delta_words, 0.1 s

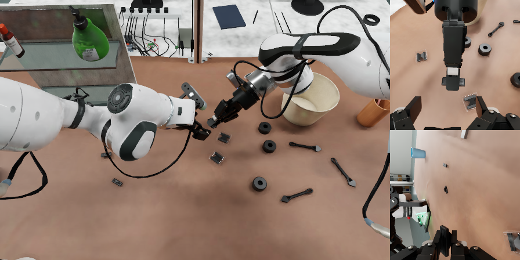R 62 703 462, -76 51 -41, 44 86 25, 17. L 27 683 447, 54 78 32, 52 -1 -85, 81. Camera 887, 0 85 53, 100 -1 0

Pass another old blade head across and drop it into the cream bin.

R right 39 up 14 away 15 tipaway 2 tipright 2 close 17 L left 49 down 4 near 13 tipnear 4 ccw 6 tipleft 2 close 1
